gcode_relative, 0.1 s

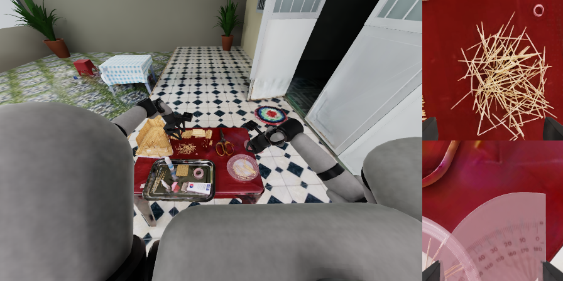R 505 -148 67, 38 32 -87, 63 -78 -2, 51. L 572 207 97, -7 -37 -93, -98 18 1, 59. Base. Camera 65 61 580, 69 -1 -72, -1 -100 0

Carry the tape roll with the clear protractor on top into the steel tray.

T1 G91 G1 X-1.2 Y5.7 Z1.2 A-0.4 B-0.5 C1.7 S46.7
T2 G91 G1 X1.3 Y1.8 Z0.0 A0.1 B0.0 C0.2 S60.0
